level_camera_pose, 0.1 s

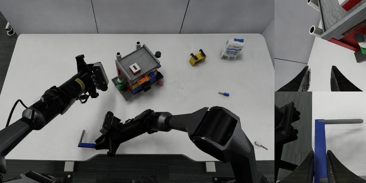R -142 782 160, -83 51 -23, 4 47 88, 15. L -135 638 390, 34 54 77, 26 73 -63, 26. Camera 840, 0 90 43, 100 0 0
R464695290417551477504547588015 L466660348534554577526573437026

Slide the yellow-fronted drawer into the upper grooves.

R471690286416544469499556583000 L468659346540549578518579441026
